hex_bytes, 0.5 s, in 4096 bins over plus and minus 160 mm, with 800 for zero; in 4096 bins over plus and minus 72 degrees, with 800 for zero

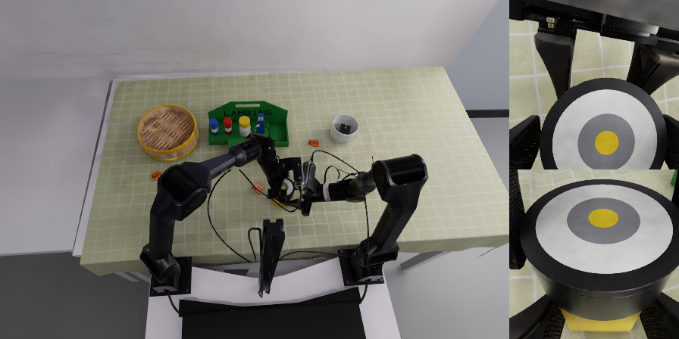R 111 945 423, -85 50 15, 17 0 99, 50. L 93 902 429, 35 93 -14, -4 -14 -99, 82. Camera 991, 0 88 48, 100 0 0

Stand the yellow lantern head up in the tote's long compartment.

800800800800800800E7A8058357B38F07F9703201
